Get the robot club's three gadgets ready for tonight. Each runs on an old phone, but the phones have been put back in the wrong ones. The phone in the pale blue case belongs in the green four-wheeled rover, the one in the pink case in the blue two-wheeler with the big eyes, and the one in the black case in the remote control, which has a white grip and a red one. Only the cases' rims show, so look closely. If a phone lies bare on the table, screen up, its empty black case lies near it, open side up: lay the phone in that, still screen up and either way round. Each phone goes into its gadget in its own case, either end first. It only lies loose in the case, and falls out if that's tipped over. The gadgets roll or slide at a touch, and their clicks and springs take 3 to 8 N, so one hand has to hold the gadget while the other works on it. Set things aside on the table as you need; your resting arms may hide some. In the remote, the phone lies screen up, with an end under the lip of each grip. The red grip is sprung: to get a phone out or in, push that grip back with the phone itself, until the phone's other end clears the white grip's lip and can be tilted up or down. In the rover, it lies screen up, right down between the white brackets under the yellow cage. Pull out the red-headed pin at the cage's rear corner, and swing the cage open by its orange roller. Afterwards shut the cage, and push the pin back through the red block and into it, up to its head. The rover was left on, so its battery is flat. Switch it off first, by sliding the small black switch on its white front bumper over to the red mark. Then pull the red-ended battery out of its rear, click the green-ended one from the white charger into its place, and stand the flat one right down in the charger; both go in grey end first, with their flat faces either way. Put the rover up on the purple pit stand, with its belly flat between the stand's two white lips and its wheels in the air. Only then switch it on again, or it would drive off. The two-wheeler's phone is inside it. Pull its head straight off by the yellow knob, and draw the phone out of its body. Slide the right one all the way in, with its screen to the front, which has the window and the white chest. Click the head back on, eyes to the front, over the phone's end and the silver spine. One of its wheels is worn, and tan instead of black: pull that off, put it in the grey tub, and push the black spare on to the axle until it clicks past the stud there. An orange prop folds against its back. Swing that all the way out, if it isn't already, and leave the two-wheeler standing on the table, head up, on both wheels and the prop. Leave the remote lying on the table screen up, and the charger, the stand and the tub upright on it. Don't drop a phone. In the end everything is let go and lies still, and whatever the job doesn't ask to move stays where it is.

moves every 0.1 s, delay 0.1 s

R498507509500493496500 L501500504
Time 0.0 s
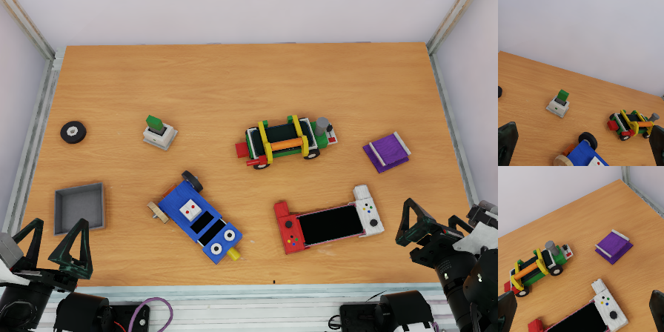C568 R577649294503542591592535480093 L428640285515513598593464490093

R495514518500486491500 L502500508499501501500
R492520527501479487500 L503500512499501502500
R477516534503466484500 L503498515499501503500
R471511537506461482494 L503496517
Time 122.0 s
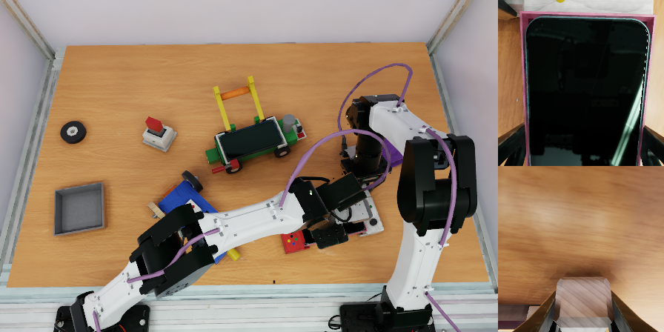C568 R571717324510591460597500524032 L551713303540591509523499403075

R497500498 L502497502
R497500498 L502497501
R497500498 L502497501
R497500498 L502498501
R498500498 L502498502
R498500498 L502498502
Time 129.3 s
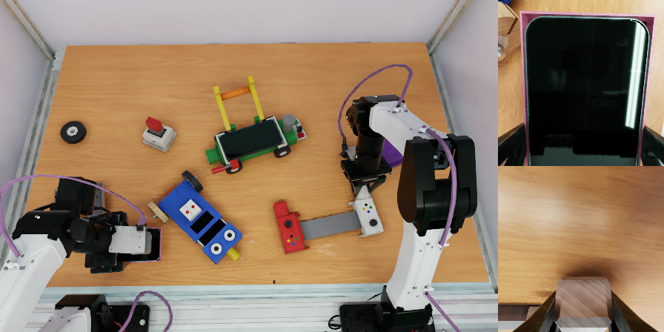C568 R571718324509591459598500522032 L432708289525597509504508400075

L501518488492504495490
L504520487491503494490
L506516485490501494490
L507514485490500494490
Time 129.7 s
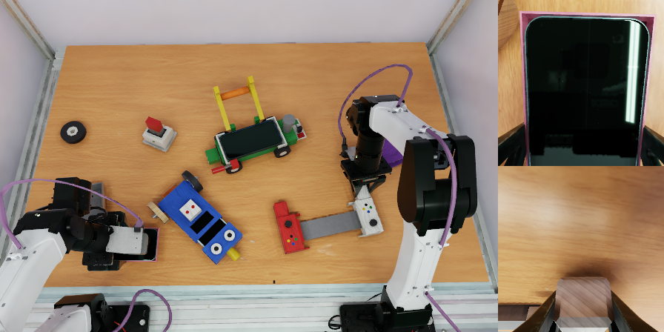C568 R571718324509591459598500522032 L430712289524597508500509400075

L508513485491499494490
L508512483490499494490
L509513482489499494490
L509516479488499494490
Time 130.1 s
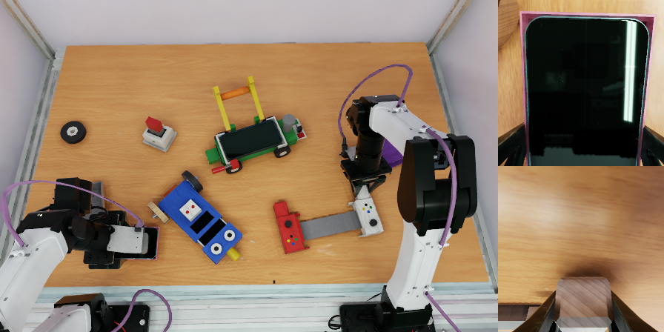C568 R571718324509591459598500522032 L430713291524596512500512401075

L509517478487499493490
L509519476486499493490
L509521474485498493490
L510520472485498493490
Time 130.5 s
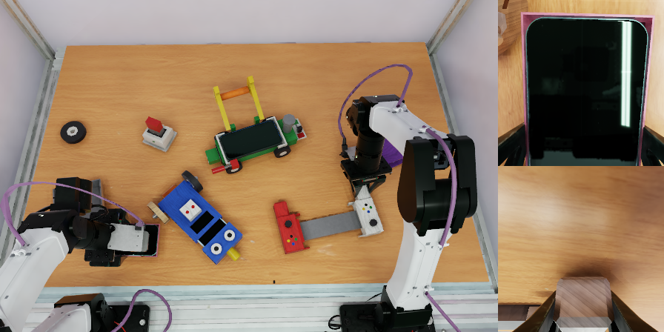C568 R571718324509591459598500522032 L430714293524596515499515401075

L510518471484498493490
L510516469483498493490
L510516467482498493490
L510516467482498493490
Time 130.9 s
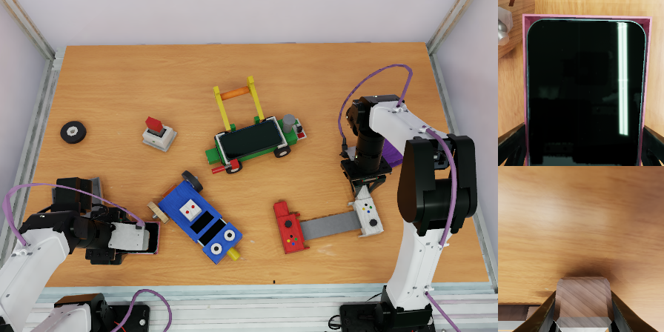C568 R571718324509591459598500522032 L430714294524596516499517401075

L510516466482498493490
L510516466482498493490
L510516466482498493490
L510516465481497493490
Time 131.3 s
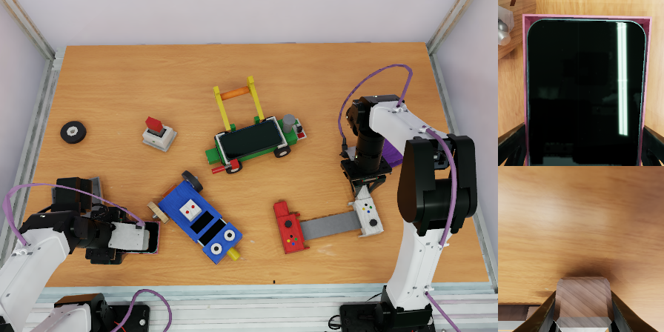C568 R571718324509591459598500522032 L430715295524596517499518402075

L510516465481497493490
L510516465481497493490
L510516465481498493490
L510516465481498493490
L510515465481498493490
L500500500500500500490
hold
L500502497
L502504492495499499490
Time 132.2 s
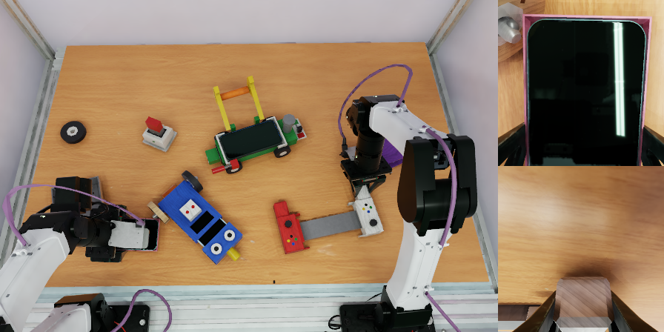C568 R571718324509591459598500522032 L429714297522595521498522402075

L503505489493499498490
L503505488493499498490
L504505488493499497490
L504505488493499497490
L504505488493499497490
L503505489493499498490
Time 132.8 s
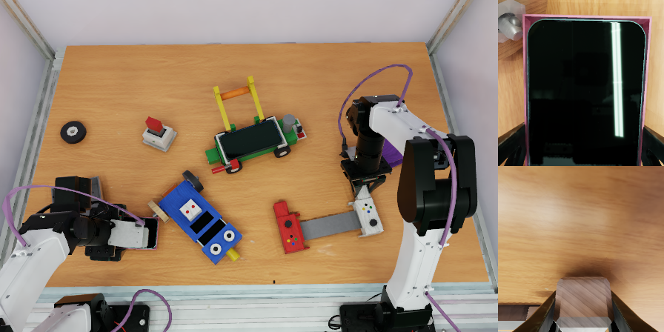C568 R571718324509591459598500522032 L429714297522595521498522402075

L503504490494499498490
L502503492495499499490
L501502493496500500490
L501502493496500500490
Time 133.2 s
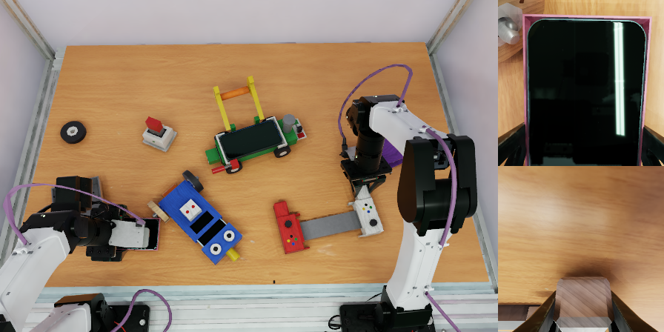C568 R571718324509591459598500522032 L429714296523595519498520402075

L501499490497500499490
L501495488497500499490
L501492485
L500488487
L502486493501500499490
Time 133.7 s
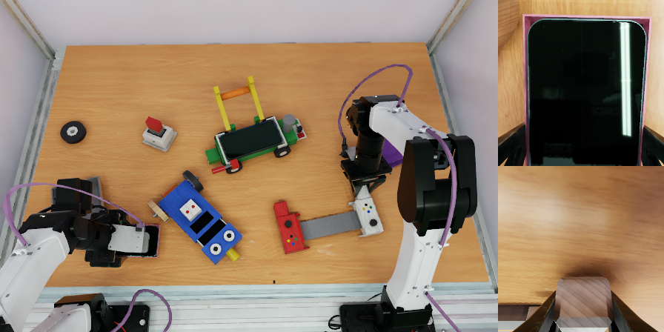C568 R571718324509591459598500522032 L430714290524596511498512401075

L505486497501499498490
L509488497499499497490
L513488498497499496490
L511488505500499497490
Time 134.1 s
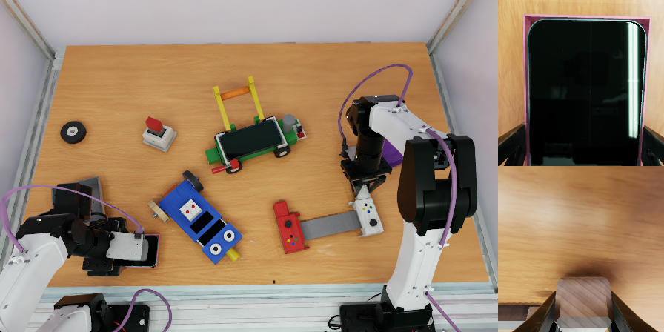C568 R571718324509591459598500522032 L431713285525597504500504400075

L512488506501499496490
L512489507501499496490
L512490506500499495490
L511490508502500496490
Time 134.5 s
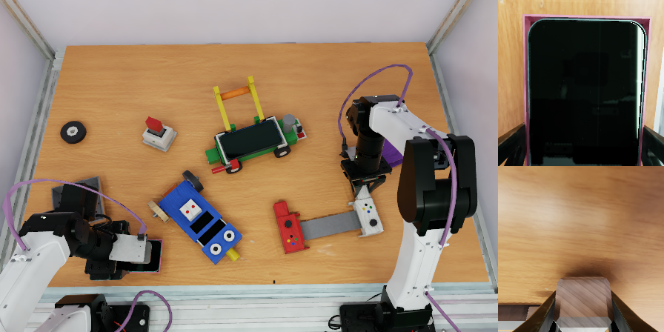C568 R571718324509591459598500522032 L433712283526596498501498400075

L510490509502499496490
L511490508502500496490
L511490508502500495490
L512491507501500495490
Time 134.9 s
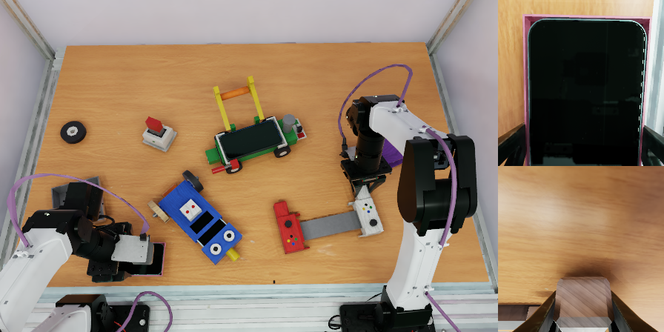C568 R571718324509591459598500522032 L435712281528596494502493400075

L511491508502500495490
L509491510504500496490
L507491512505500497490
L506491513506500497490
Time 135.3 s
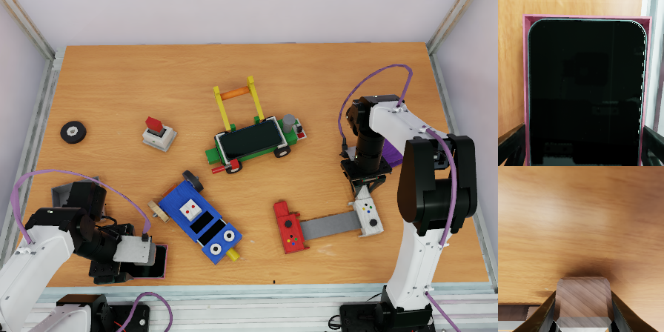C568 R571718324509591459598500522032 L436712280529595491502490401075

L506492513506500497490
L506492513507501497490
L505493512506501497490
L504495510505501498490
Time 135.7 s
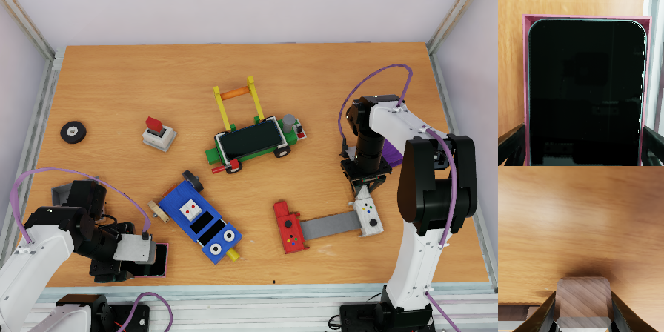C568 R571718324509591459598500522032 L437710281531595493502492400075

L502497508504500499490
L501499505503500500490
L500500504
L500500503
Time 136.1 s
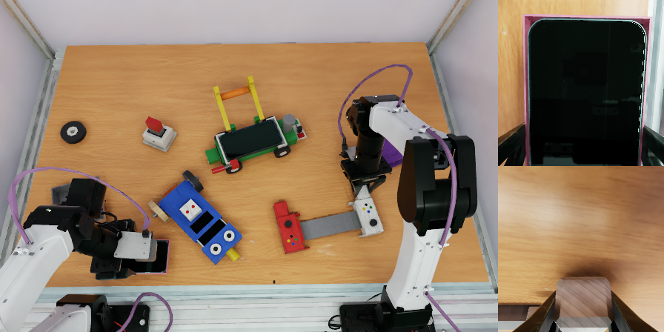C568 R571718324509591459598500522032 L438709283532595495502495400075

hold
hold
hold
hold
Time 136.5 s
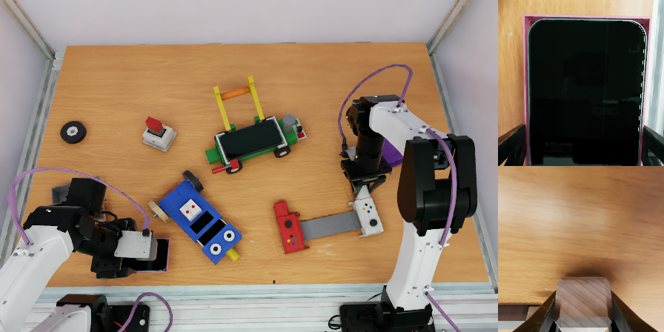C568 R571718324509591459598500522032 L438709283532595496502495400075

hold
L497504501501500500490
L494508503503501500490
L492511505504501500490
L490515504504501501490
L490518501
L492519499
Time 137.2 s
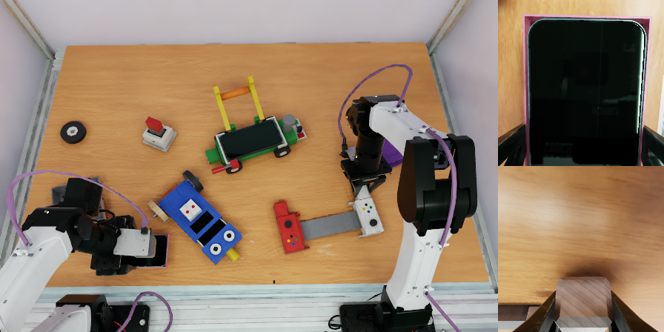C568 R571718324509591459598500522032 L436711286532595501502500400075

L493516498
L495515497
L495514497
L496515495
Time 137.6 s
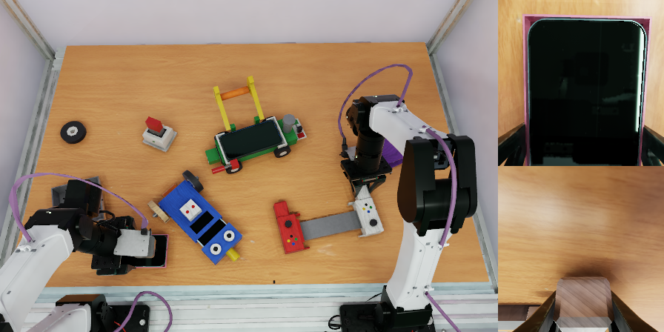C568 R571718324509591459598500522032 L436714286532595502502501400075

L496516494
L496516494
L496513494
L496510494
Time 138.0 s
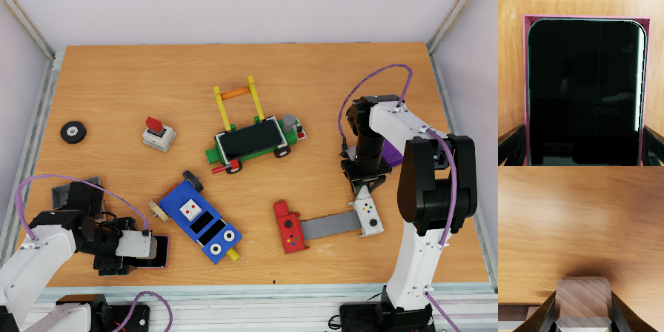C568 R571718324509591459598500522032 L436717286532595501502501400075

L496508494
L496507493
L496507492
L496506493
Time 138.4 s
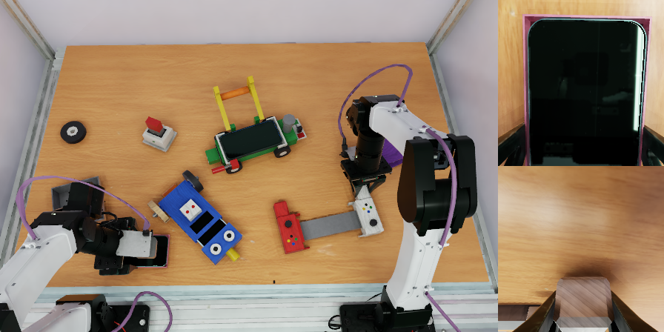C568 R571718324509591459598500522032 L435718286532595502502501400075

L497504496
L497503497
L497503497
L497503497
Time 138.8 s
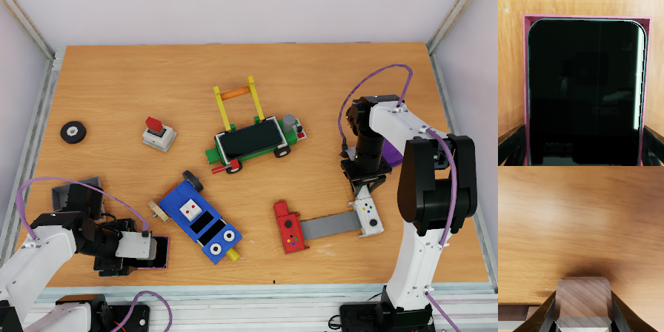C568 R571718324509591459598500522032 L435718286533595501502501400075

L497502497
L498502497
L498502497
L498502497
L498502497
L498502497
L498502497
L498502497
L498502497
L498502497
L498502497
L498503497
L498503497500500501518
L498503497500500501518
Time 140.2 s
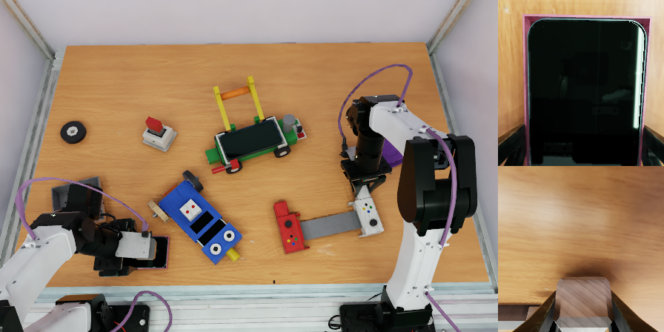C568 R571718324509591459598500522032 L435719286532595501501501400077

L499501498500500501515
L500500500500500500500
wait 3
L504494500
L508488500
L514479503
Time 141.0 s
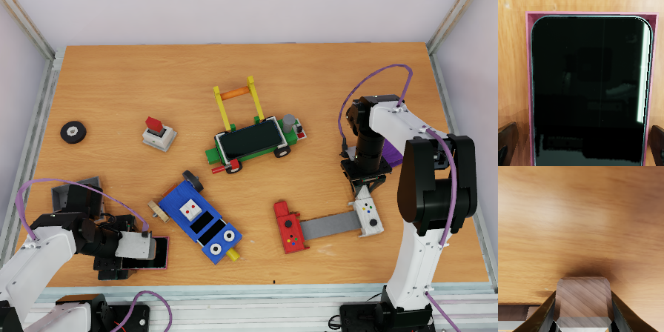C568 R571718324509591459598500522032 L435718286530595501500502400092

L519469506
L526456513501497497500
L529447518502495496500
L526436507501495496500
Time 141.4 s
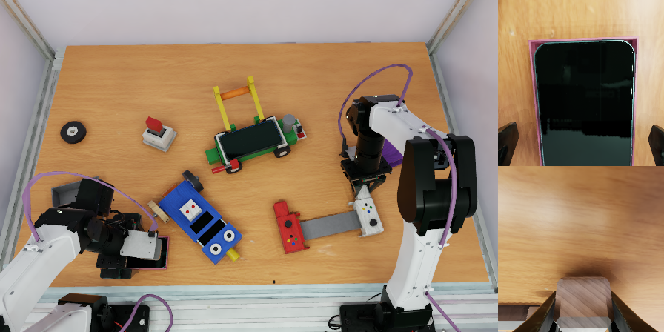C568 R571718324509591459598500522032 L440711288528596501496502400092

L521429496499494496500
L517429490498494496500
L516434487497494496500
L522449496496493496500
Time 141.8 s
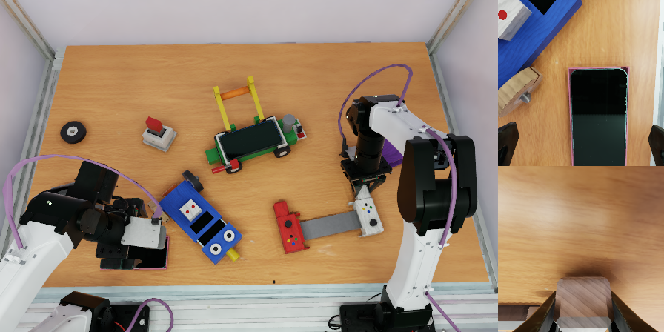C568 R571718324509591459598500522032 L445691289528596505497506400092

L528460506496492495500
L533474520497490495500
L536483530498489494500
L538488536500489494500
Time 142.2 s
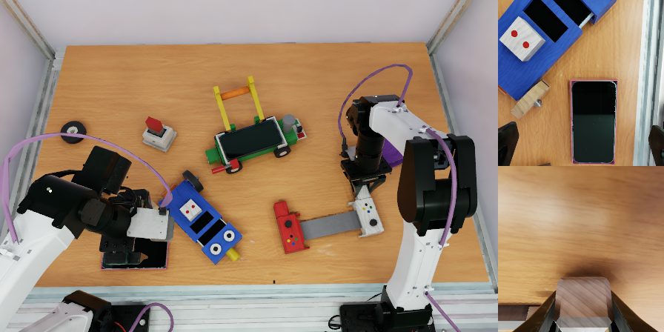C568 R571718324509591459598500522032 L451686291527596499501499400092

L532486533503491493500
L534486537505491492500
L535488540506491491500
L541490546505491491500
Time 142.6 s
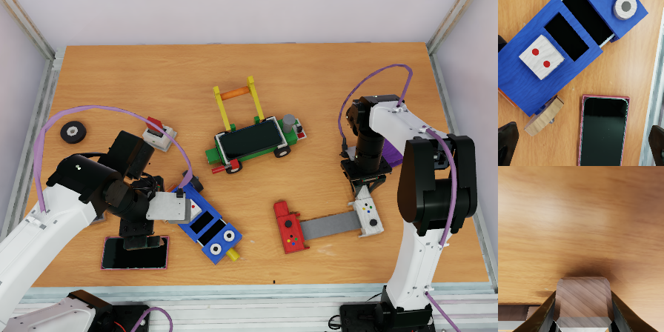C568 R571718324509591459598500522032 L458688300527596499508497400092

L537490541505493491500
L538489542506492491500
L539488542506492490500
L543488546506492490500
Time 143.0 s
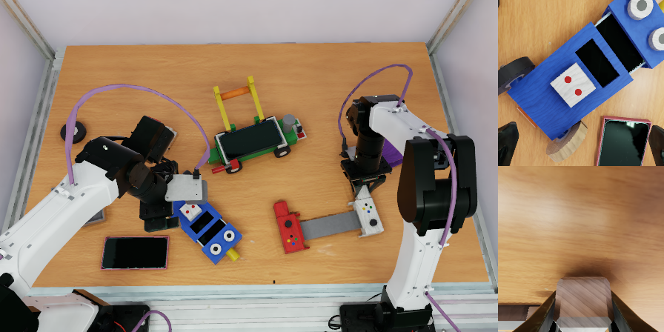C568 R571718324509591459598500522032 L464690308527596501512497401092

L538488540506493491500
L538488539506493491500
L539488540506493491500
L543488546505493490500
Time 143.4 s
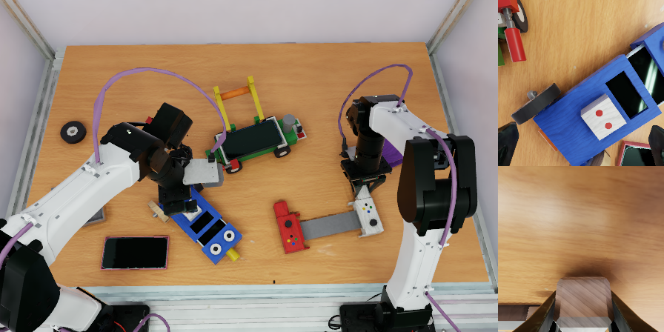C568 R571718324509591459598500522032 L472692318528596503517498401092

L538488539505494490500
L538488538505493491500
L540487538505493491500
L545487544505493490500
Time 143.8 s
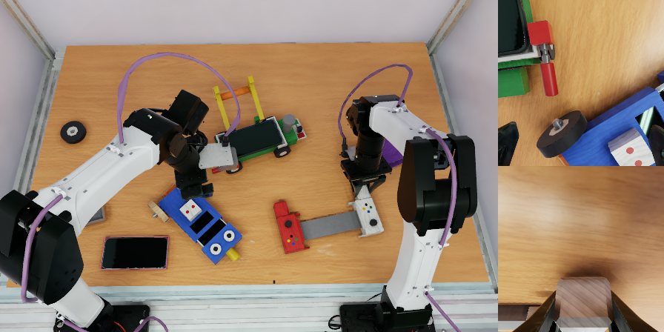C568 R571718324509591459598500522032 L479695327529596505521499402092

L539488537504494490500
L537489536504494491500
L539487537504493491500
L543487541504493491500
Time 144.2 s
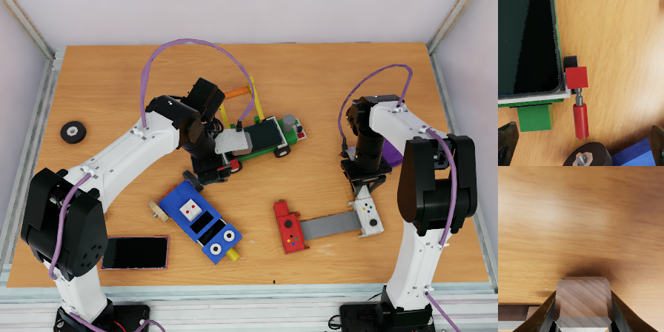C568 R571718324509591459598500522032 L488697339531595508526500403092

L538488533503494491500
L533489527502495492500
L529487522502495492500
L528484523502495492500
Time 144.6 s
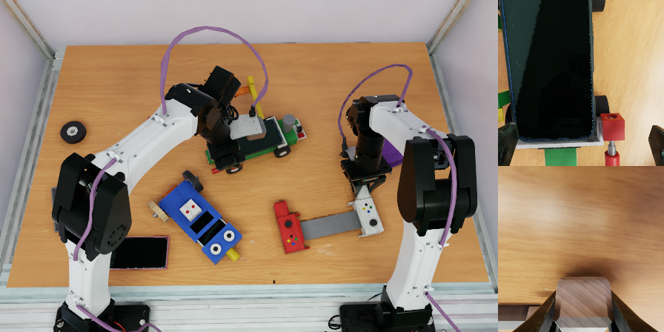C568 R571718324509591459598500522032 L494699347532594510530501404092

L526485518502496493500
L524486515501496493500
L521486511501497494500
L520485510501497494500
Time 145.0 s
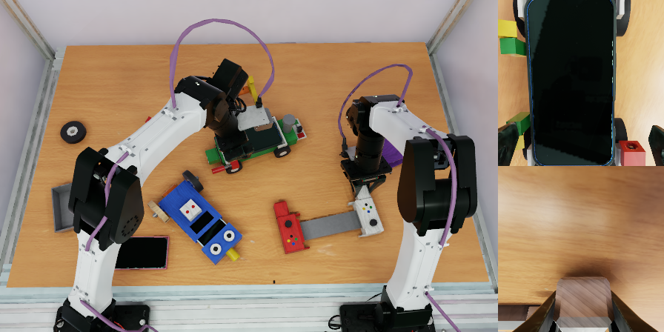C568 R571718324509591459598500522032 L497700352532594512532501405092

L520484510501498494500
L520484510501498493500
L520485509501498493500
L518485506501498493500
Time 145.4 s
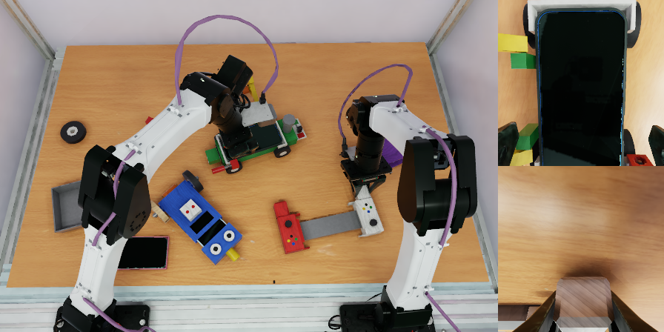C568 R571718324509591459598500522032 L499700354532594513533501406092

L516484504501498493500
L516483503501498493500
L515482503501499493500
L515482503501499493500
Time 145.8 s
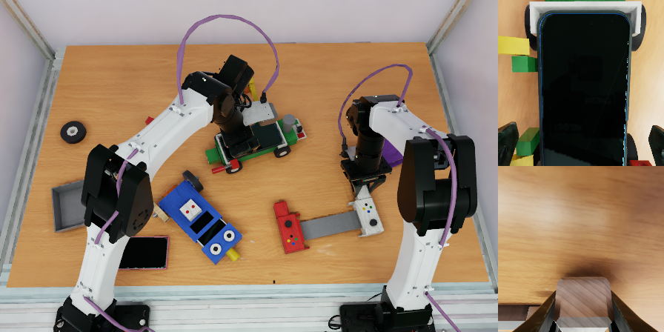C568 R571718324509591459598500522032 L500701355532594512534501406092

L515483503501499493500
L514485501501499494500
L511490499500500495500
L507494498499500496500
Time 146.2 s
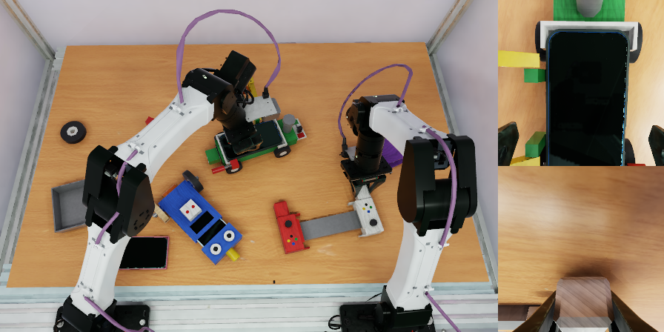C568 R571718324509591459598500522032 L502698356535593514535501406092

L504496499
L502497501
L500498502
L499498502
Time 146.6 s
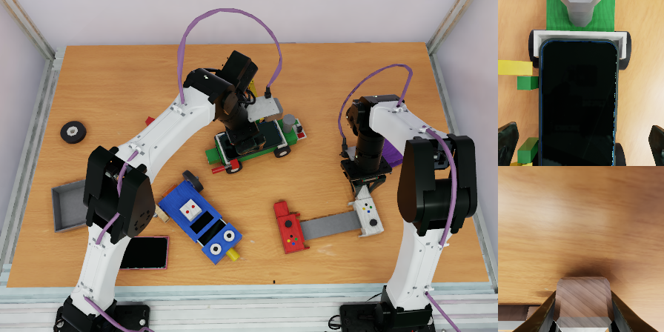C568 R571718324509591459598500522032 L504697355538592513535499406092

L499499502
L499500502
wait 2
L498508503
L496515505502500501500
L496521506
L495522504
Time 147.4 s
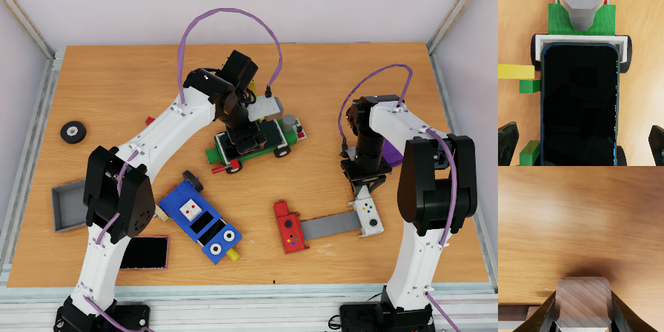C568 R571718324509591459598500522032 L504699355538592513535499406092

L496519504
L496517505
L495519504
L495519503
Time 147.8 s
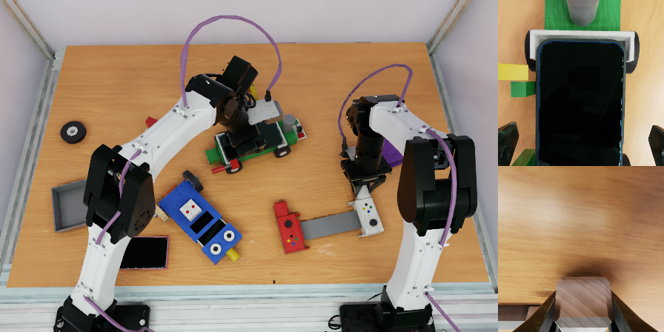C568 R571718324509591459598500522032 L504701356538591514535500406092

L494520502
L494520502
L494519502
L494516502
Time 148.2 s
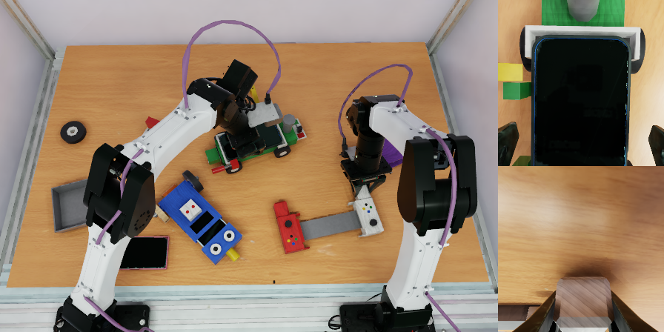C568 R571718324509591459598500522032 L504704356539591515535500406092

L495514502
L494513502
L494513502
L493513501
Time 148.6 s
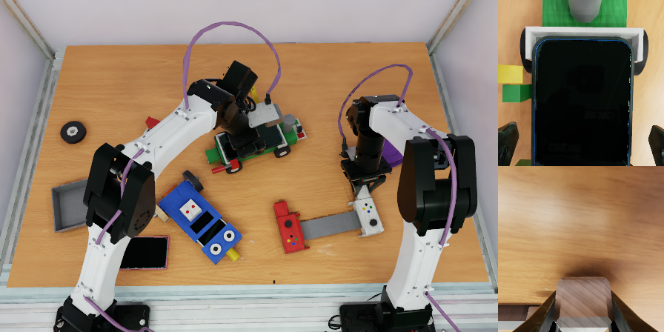C568 R571718324509591459598500522032 L504705356539591515535500406092

L493513501
L494512501
L494508501
L496503502
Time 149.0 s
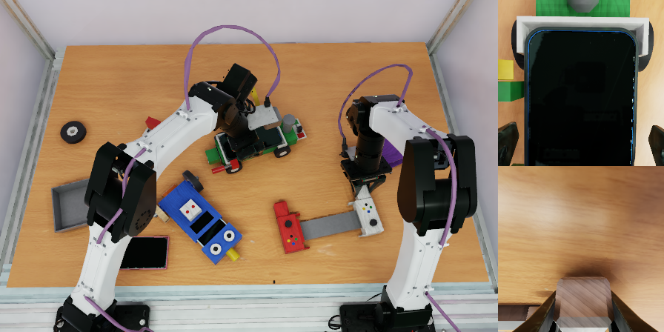C568 R571718324509591459598500522032 L503708356538592513535500406092

L497500502
L499498502
L500498501
L500498501
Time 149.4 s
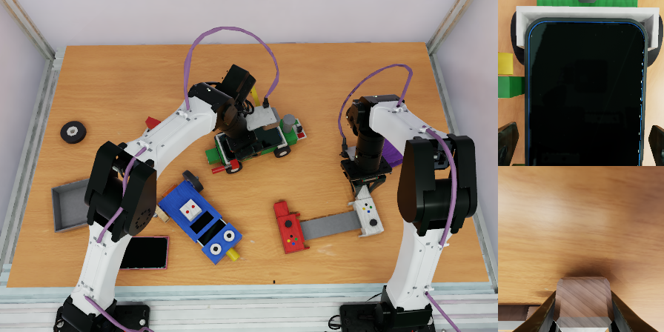C568 R571718324509591459598500522032 L503708356537592514535500406092

L500498500
L500498500
L500498500
L501498500
L501498500
L501498500
L501498500
L500498500500499500469
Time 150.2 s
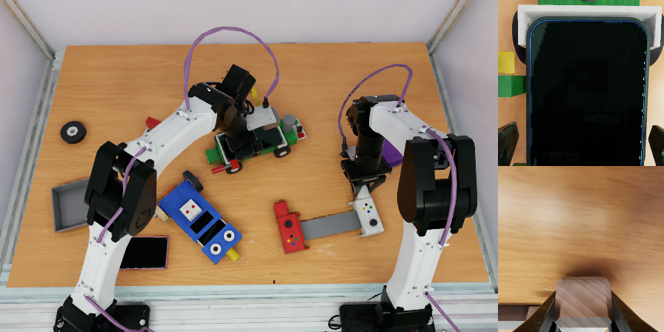C568 R571718324509591459598500522032 L503708356537592514535501406092

L500498500500499500469
L500498500500499500480
L500498500501499500487
L500498501501500500487
